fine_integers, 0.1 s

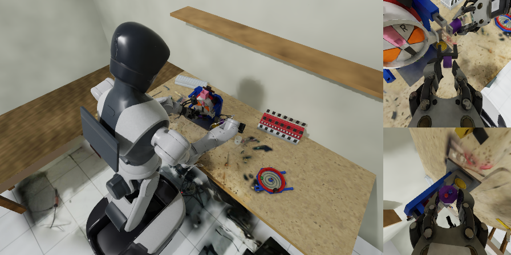R 553 -169 130, 57 48 -67, -70 -16 -70, 43. L 433 -19 187, 64 -56 -53, -61 -79 10, 20. Camera -269 -590 1164, 47 43 -77, 67 -74 0
55335,-16877,13001,-19146,13197,-2726,4345,43255,-1901,18688,23373,-7222,12448,2040

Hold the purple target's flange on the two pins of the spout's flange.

55795,-15295,13086,-18805,13148,-2437,0,43255,-1901,18688,23383,-7202,12439,0
